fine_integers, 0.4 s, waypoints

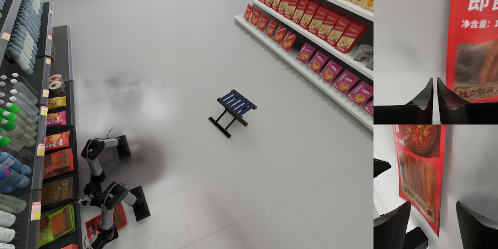R 226 171 -45, 19 78 -59, 5 -61 -79, 62. L 202 368 -43, 27 -8 -96, 8 -99 11, 5. Camera -166 713 1386, -25 -54 -80, -91 42 0
22598,17144,-4548,-22160,506,-2332,6188,20211,36758,-4279,30139,1439,4063,461

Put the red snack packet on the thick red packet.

22396,18663,-4746,-22345,583,-2387,6205,20529,35656,-6305,30114,1477,4053,448
